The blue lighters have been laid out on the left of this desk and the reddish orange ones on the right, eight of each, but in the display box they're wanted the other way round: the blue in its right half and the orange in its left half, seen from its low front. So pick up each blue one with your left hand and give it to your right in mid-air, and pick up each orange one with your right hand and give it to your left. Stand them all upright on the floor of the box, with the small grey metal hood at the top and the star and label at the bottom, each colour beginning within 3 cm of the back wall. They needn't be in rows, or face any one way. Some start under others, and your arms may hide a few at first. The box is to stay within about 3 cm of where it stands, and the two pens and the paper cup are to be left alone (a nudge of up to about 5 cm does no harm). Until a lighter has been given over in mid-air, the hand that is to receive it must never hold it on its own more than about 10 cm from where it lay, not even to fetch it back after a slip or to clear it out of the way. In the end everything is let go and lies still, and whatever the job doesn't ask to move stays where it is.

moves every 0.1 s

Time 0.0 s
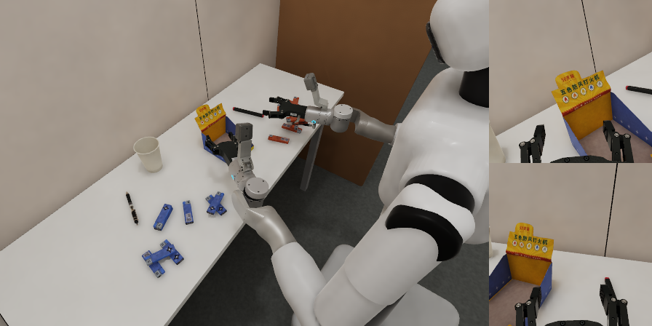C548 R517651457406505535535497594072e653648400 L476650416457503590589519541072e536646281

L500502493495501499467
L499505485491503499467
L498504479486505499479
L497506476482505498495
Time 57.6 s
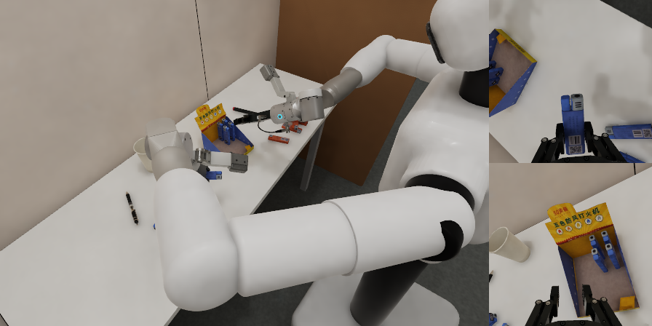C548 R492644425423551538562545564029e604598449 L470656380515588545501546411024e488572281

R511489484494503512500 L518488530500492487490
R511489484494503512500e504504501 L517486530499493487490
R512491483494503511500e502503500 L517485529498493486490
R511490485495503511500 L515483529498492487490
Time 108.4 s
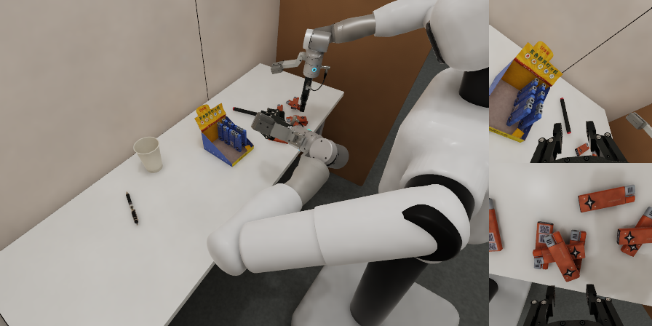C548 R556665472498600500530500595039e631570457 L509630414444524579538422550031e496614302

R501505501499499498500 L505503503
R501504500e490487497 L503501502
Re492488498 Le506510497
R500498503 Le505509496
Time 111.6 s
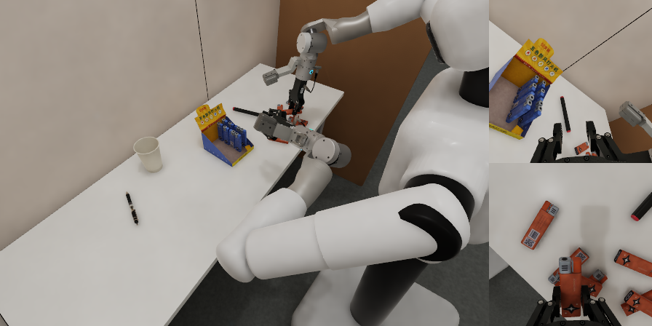C548 R544664463487599494467501595024e624563455 L510631414444525579537422551031e499619301

R477486479497482509490e505507502
R473486477496483511490
R473485478497483511490
R474485478497483510490
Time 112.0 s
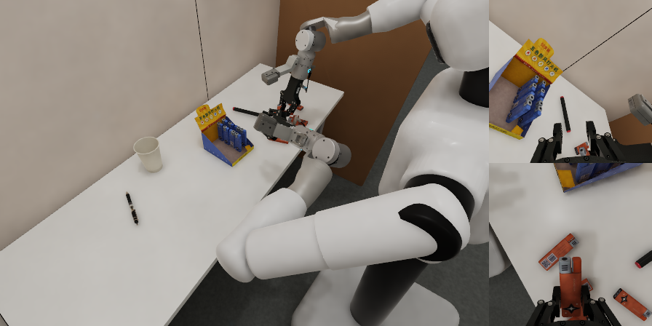C548 R534659454476596484444500583024e624564455 L510631414444525579537422551031e499619301

R474484478498483510490
R474484479498483510490
R474483479498482510490
R474482480498482510490
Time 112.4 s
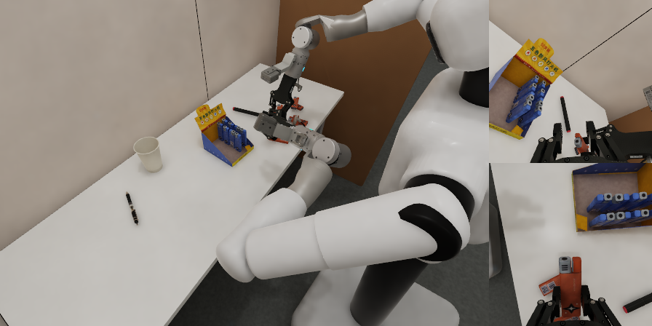C548 R524653445468591474425493566024e621564454 L510631414444525579537422551031e499619301

R475482480497483510490e489509500
R475482480497483510490e488510500
R474481479497483510490
R475480480498483510490
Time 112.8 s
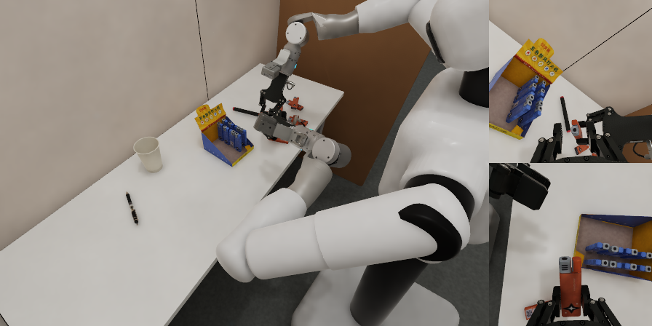C548 R515646437464585461412484545024e615567454 L510631414444525579537422551031e499619301

R476480481498484510490
R476481481497484510490
R481485486498487507490
R486489491499492505490
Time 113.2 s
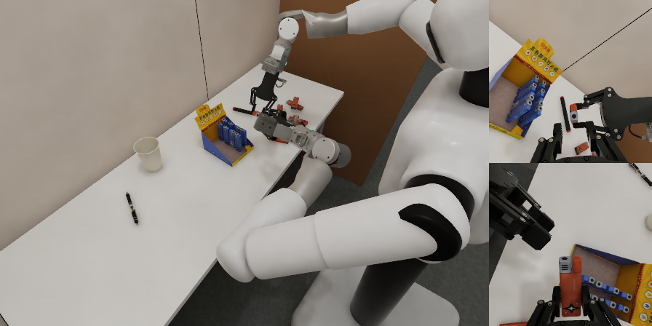C548 R508640430464579451407475527024e608568452 L510631414444525579537422551031e499619301

R491493495499496503490
R496497498
R498498499
R498498499
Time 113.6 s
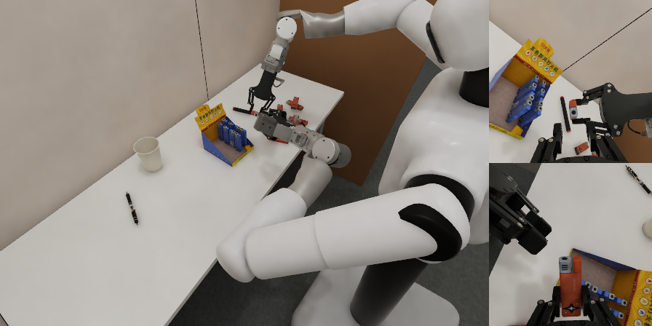C548 R507639430465579449407474525024e607569451 L510631414444525579537422551031e499619301

R498497499
R498497499
hold
hold
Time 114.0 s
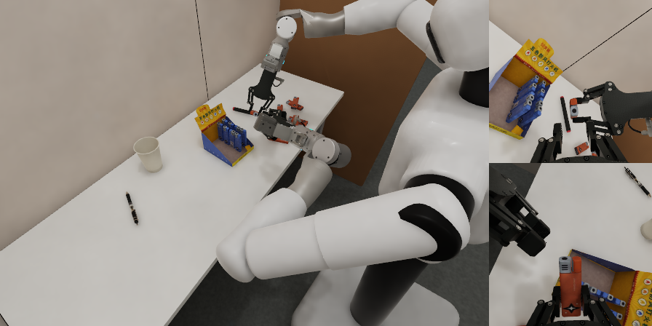C548 R506639429464578449407474525024e607569451 L510631414444525579537422551031e499619301

hold
hold
L496500505
L493501509
L489500513e505508503
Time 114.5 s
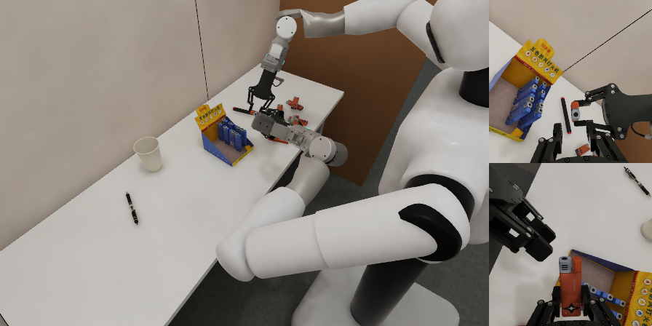C548 R506639429464578449407474525024e607569451 L508632417444525579537422551031e499619302

L488500516501499500500e507509503
L490503513
L493503511
L495502508
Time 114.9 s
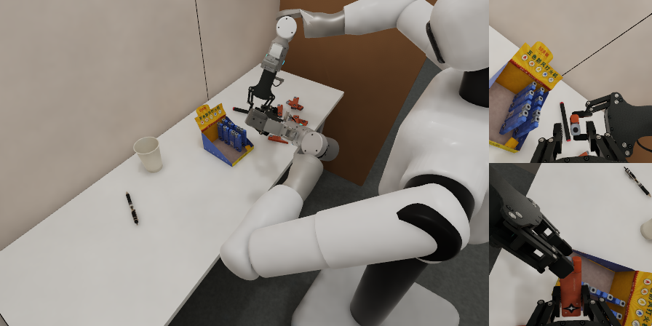C548 R506639429464578449407474525024e607569451 L505633422443525578536422551031e500621303

L497500506
Re499493498 L499499503500500500469
Re499493498 L500498502500500500469
R502503503 L500498501500500500482
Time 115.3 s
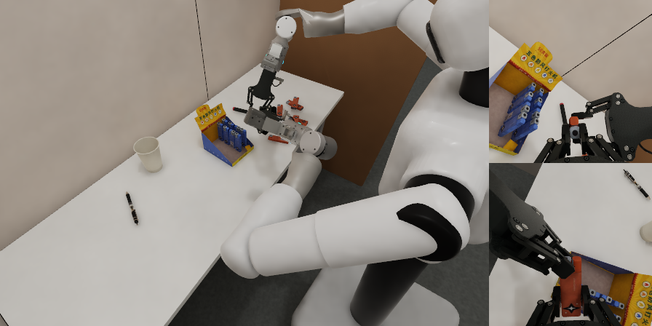C548 R506638428464578449407473525024e606568451 L504633423443525578536422551011e501621304

R502503503 L500499501500500500489
R501502503 L500499501500500500489
R501502503 L499499500500500500489
R501502503501501500516
R501501502501501500516
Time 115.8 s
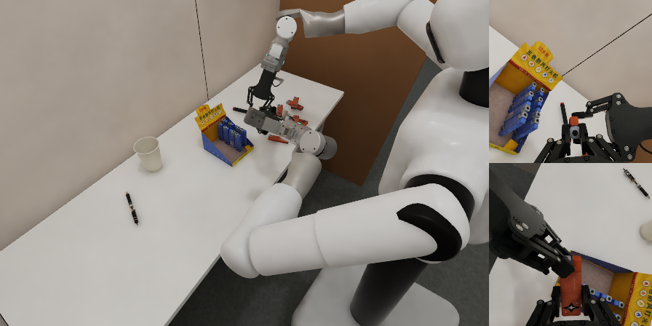C548 R506639429464578450407473525031e607568451 L504633423443525578536422551011e501621304

R505494506500501499514 Le503504498
R506485506 Le503505498
R512485516501500500500 L498502497
R517487521 L495502494
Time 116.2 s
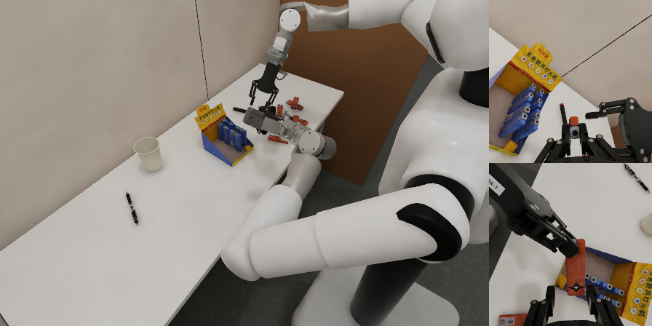C548 R510635434465579450407474525039e610566452 L503633422443525578536422551011e501622303

R522499522503500499500 L490504496497501500490
R524510521505500497500 L487505500495501501490
R524516518506499495500 L484502503493502503490
R523517518507500495500 L484504504490503503490
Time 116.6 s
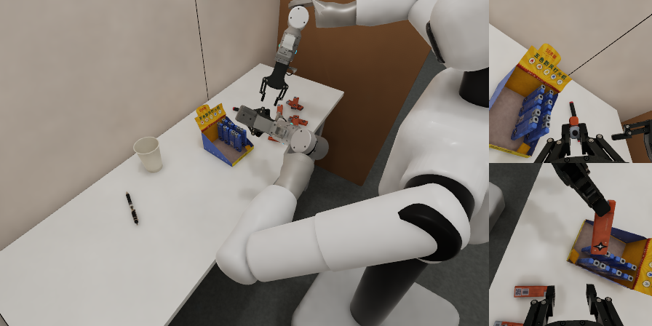C548 R520639444469585457405477523039e615565453 L499636422445531577539428557012e498619301

R523517518507500495500 L483502504488503503490
R523517518507500495500 L484502504487503504490
R523518517507500495500e506493500 L483501505487504504490
R523518517507500495500e506494500 L484502505486504504490
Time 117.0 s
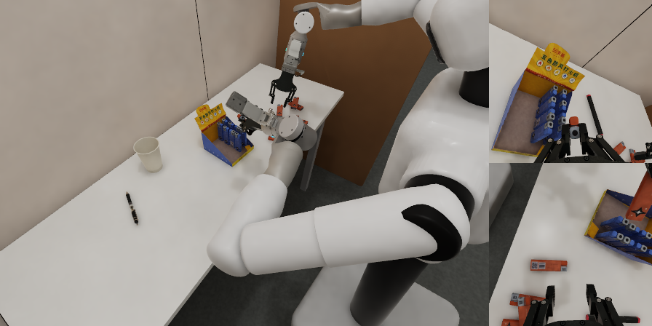C548 R530647452476591467404482521039e619563454 L493638424448544573545442568012e495613302

R523518519507500494500 L482501505486503505490
R522518518507500495500 L485502506487504504490
R523519518507500495500 L485502506487504504490
R523518517507500495500 L484502506486504504490
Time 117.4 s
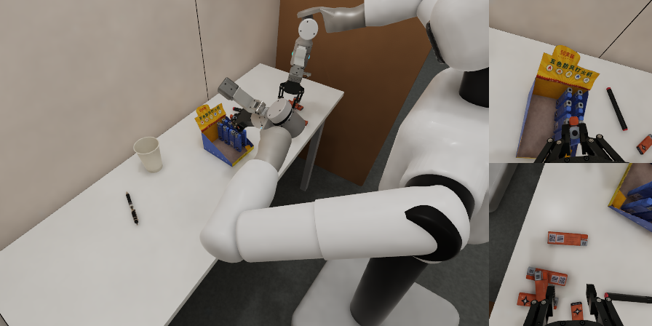C548 R539655461484596477403488520039e622563454 L487640425449556565553460575012e493607306

R522518517507500495500 L485502506486504504490
R521517516507500495500e509508503 L486502506487503504490
R512511509504500497500e507509503 L491501504493502502490
R506509503503500498500 L492502504492503502490
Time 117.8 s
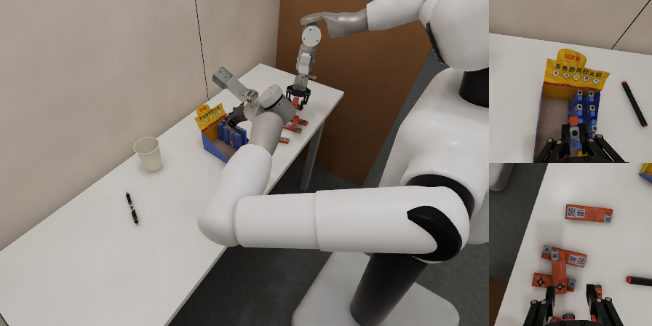C548 R547661468490599486402493519039e624565455 L483641427450564558557474578012e492602311

R507509505505500497500 L490505503489503503490e498482513
R507508503504500497500 L491501504492502503490e498482512
R506508503504499497500 L490501504491503503490
R504508503504499497500e499505501 L491504504490503502490
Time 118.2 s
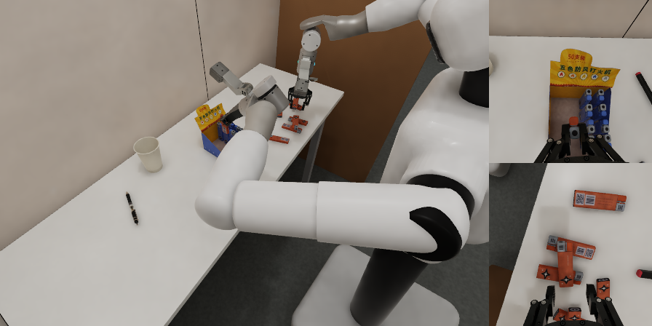C548 R551665471496600494402497519039e623565455 L479643428450570551561487578012e491596315

R504508501504500497500e500506501 L491503504492502502490
R499506497502500499500 L493503503494502502490
R497505496502499499500 L494503502494502502490e500484509
R496505497503499499500 L494503502494502501490e500482510
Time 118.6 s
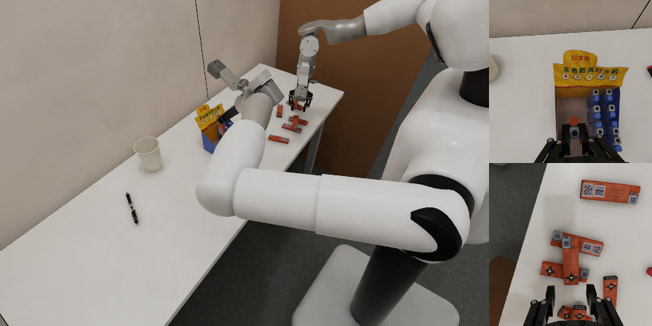C548 R552668472499600499402499519039e623567455 L476644429450574545563496577012e492592319

R497503496 L495500503496501502490
R499505496 L496501502497501501490
R499507497501500499500 L496504502497502500490
R500506498 L496502502
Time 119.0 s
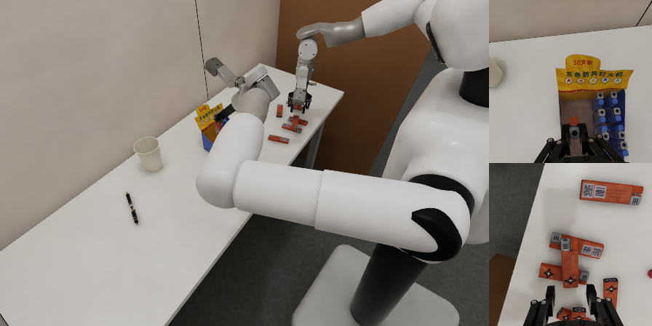C548 R551669471500600500402500519039e621567455 L474644430449575543564500577012e492589321

R499502498 L500502501
L502502501e500495502
R499501498 L502502501e500495502
R499501498
